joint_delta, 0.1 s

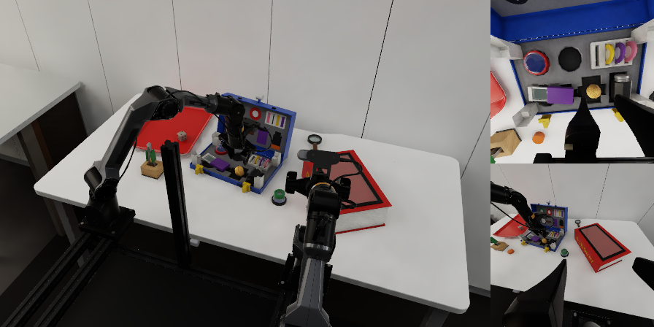R joints 9 0 -29 1 62 -1, 110 -278 289, 87 14 -48, 15 -99 -2, 100. L joints -37 129 -98 2 55 -23, 383 23 78, 13 -3 -99, -27 -96 0, 51. Camera -697 -347 991, 74 24 -63, 31 -95 1

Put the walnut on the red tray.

L500508496491509502501
